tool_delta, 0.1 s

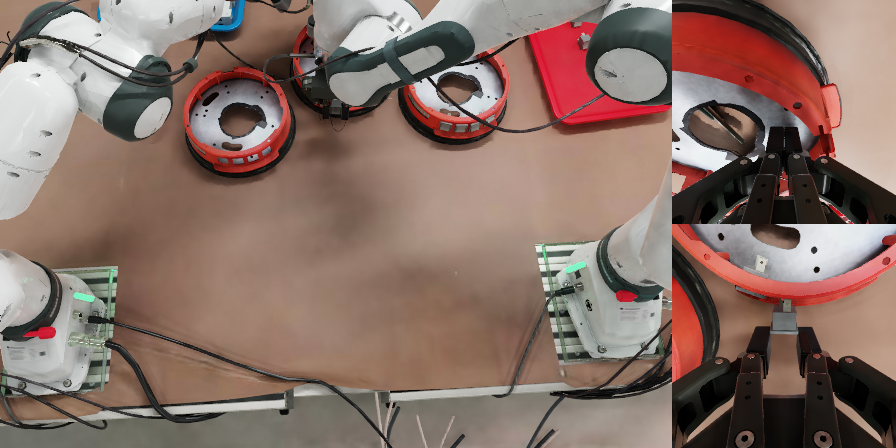R -4 1015 613, -4 100 -2, 100 3 -4, 24. L 27 1038 821, 39 92 -8, 26 -3 96, 0. Camera 1085, 0 94 34, 100 0 0

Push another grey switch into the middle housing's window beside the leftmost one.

R508505503496503498476 L515488523503500500499
